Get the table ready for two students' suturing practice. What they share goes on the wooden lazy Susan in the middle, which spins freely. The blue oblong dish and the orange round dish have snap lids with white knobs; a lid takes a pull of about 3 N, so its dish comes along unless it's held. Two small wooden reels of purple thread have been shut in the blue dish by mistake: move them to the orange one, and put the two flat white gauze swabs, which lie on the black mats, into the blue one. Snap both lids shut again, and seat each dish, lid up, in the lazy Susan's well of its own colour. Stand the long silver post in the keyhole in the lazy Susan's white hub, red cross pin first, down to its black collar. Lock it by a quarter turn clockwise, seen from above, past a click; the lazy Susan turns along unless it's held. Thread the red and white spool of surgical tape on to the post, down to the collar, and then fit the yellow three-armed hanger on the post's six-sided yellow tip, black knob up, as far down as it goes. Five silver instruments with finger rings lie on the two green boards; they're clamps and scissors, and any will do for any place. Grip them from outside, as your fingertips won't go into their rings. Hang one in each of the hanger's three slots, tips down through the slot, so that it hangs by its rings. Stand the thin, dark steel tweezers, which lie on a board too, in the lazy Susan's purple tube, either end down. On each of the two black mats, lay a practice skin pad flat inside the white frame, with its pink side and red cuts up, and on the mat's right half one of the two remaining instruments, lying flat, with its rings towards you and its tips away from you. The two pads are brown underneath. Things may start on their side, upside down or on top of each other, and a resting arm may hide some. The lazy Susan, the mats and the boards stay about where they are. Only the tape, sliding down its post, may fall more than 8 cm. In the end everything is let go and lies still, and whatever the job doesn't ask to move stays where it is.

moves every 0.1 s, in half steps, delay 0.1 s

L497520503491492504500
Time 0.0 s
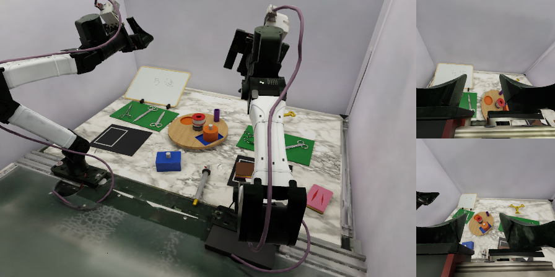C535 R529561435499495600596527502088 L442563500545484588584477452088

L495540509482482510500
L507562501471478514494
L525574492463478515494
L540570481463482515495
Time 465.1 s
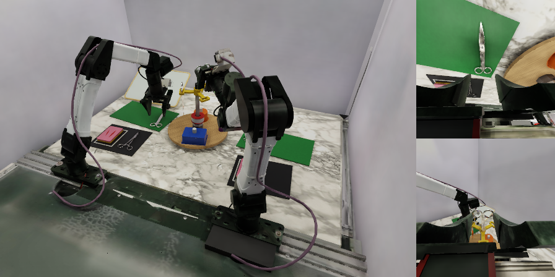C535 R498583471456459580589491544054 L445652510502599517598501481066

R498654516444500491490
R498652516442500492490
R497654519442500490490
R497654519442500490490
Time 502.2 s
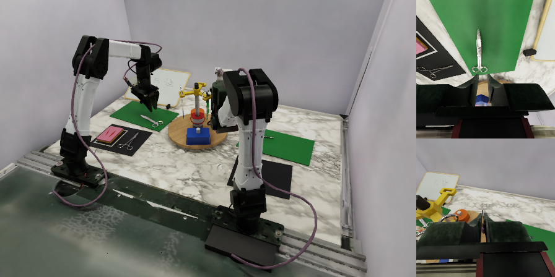C535 R516620487508503600600500492007 L437648514493600505561500579025

R500506500
R498506501
R494500502497494499494
R488494503497490499494
R482484503500478500494
R477474503504470500494
R481470501506460500494
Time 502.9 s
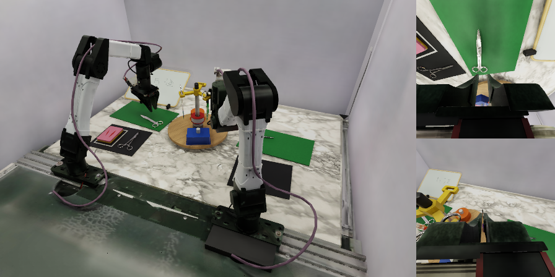C535 R515621488503505600600500497007 L437648514493600505561500579025

R485468500509454501494
R487472499508450499494
R485476500508446499494
R480476498508444499494
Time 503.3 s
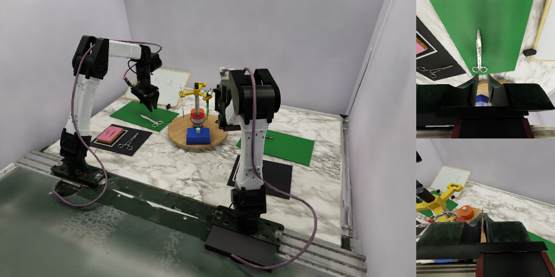C535 R515622489485506599599501515007 L437648514493600505561500579025

R477480497506444500494
R487490499506450498494
R494500502504456498494
R496504502501468497494
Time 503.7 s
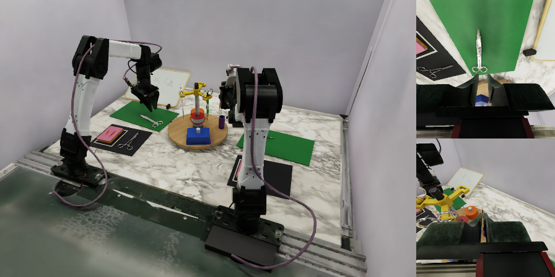C535 R515619490464503593593501536007 L437648514493600505561500579025

R498500501504478498494
R498496501504484498494
R503498503504488498494
R508504503504494498494
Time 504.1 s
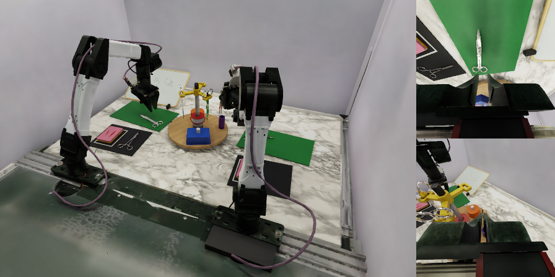C535 R515620490454503589589502546007 L437648514493600505561500579025

R506508500502496499494
R503506497
R501500497
R503496497502500499494
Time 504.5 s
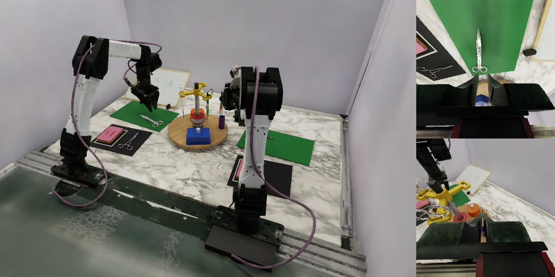C535 R516621491452504588588502548007 L437648514493600505561500579025

R503496497
R503496497
R503496497
R503496497
R503496497
R503496497
R503496497
R501496497
R501498497
R500498496
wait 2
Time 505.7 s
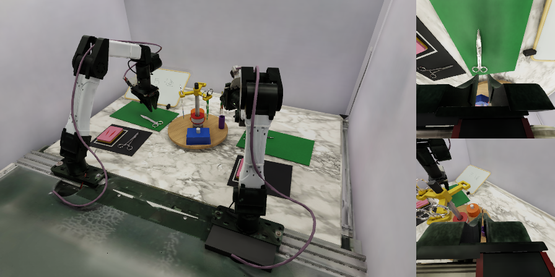C535 R516621491452504588588502547007 L437648514493600505561500579025

R499496498
R500494500
R500494500
hold
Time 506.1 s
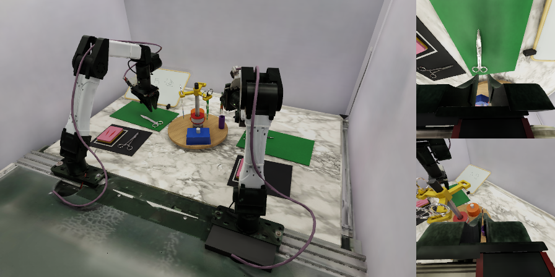C535 R516621490452504588588502547007 L437648514493600505561500579025

hold
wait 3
R498500501502500499494
R499498503504500498494
R498506501506500500494
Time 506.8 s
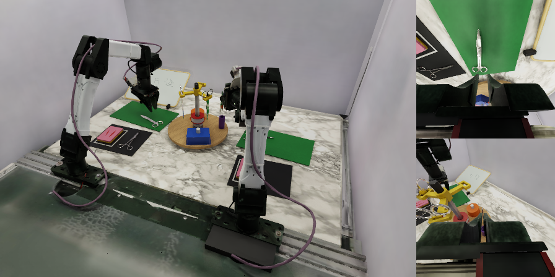C535 R516621490453503588588501547007 L437648514493600505561500579025

R496514502506500500494
R496532500
R496552502502498499494
R498572501496498500494
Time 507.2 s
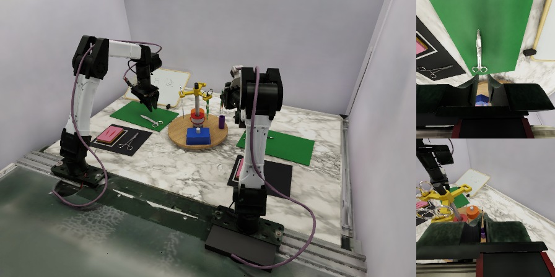C535 R516619490453499588588498547007 L437648514493600505561500579025

R497580499491498499494
R498570496491500499494
R501556497494500500494
R499550498494500500494
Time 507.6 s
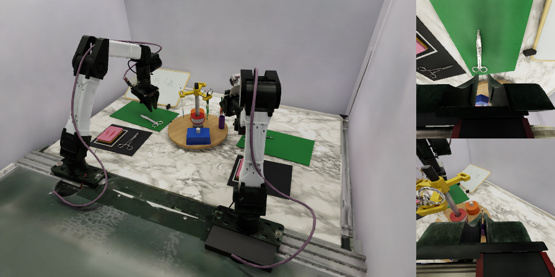C535 R516627490452500588588499548007 L437648514493600505561500579025

R500550500492500501494
R501550497492500501494
R501548497490500502494
R501548497490500502494
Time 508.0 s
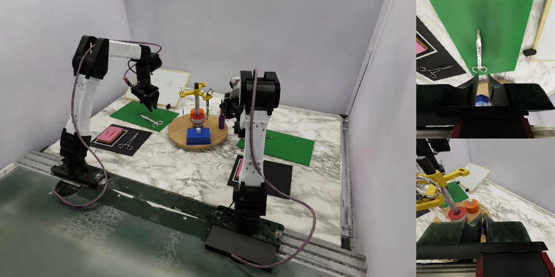C535 R516630490452500588588499548007 L437648514493600505561500579025

R500536500492500501494
R499528503492500501494
R498526501492500501494
R498526501492500501494
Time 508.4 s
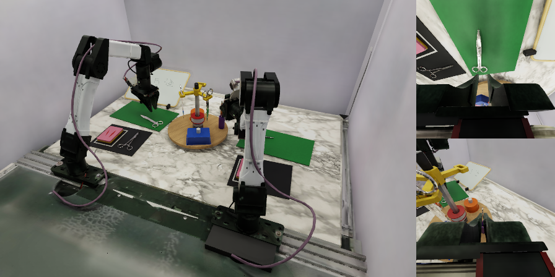C535 R516631490452501588588499548007 L437648514493600505561500579025

R498526501492500501494
R498526501492500501494
R498526501492500501494
R498526501492500501494
R498524501494500500494
R498518501
R498510501
hold
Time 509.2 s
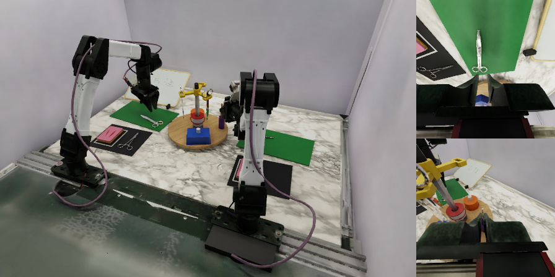C535 R516634490452503588588501548007 L437648514493600505561500579025

hold
hold
R498498501500500500524
R501498502500500500524
R501498502501500502521
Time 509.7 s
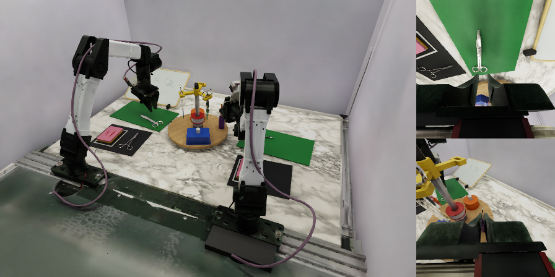C535 R516634490452504588588501548018 L437648514493600505561500579025

hold
hold
R499496503
R501494502
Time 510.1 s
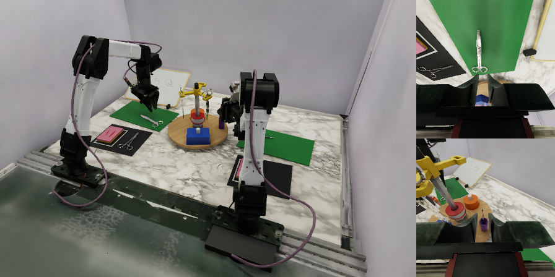C535 R516635490452504588588501548030 L437648514493600505561500579025

R501494502
R501494502
R500490494
R501484487506496500500
R507484475
R513484464
R529488451502504495500
R542482446503512492500
R529488434501520482500
